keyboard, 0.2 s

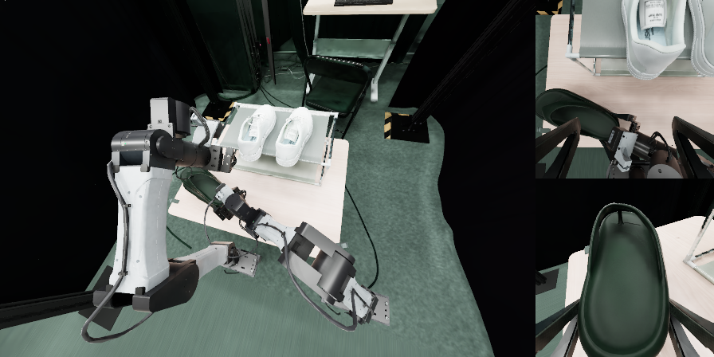R -274 621 230, -77 37 51, 59 12 80, 85. L -204 401 282, 13 87 48, 97 0 -25, 98. Camera 717, -11 89 45, 99 13 0

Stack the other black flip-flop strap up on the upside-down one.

R> a1 x40
